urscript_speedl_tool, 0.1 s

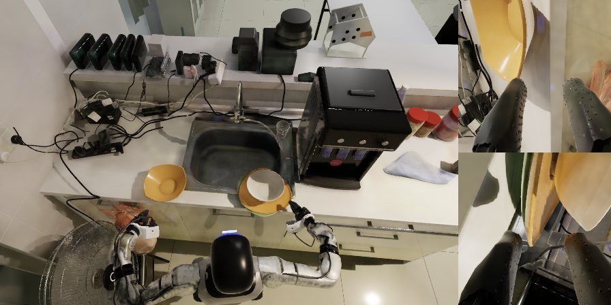R 252 1082 452, -45 37 81, -32 -92 24, 28. L -369 1043 395, 16 58 80, -9 81 -57, 28. Camera 1133, -2 83 56, 100 2 0

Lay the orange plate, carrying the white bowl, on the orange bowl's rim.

speedl(in_tool([0.005, 0.000, 0.043, 0.00, 0.00, 0.00]), a=5) # right
rq_move(162) # right
speedl(in_tool([0.000, 0.000, 0.000, 0.00, 0.00, 0.00]), a=5) # left
rq_move(162) # left
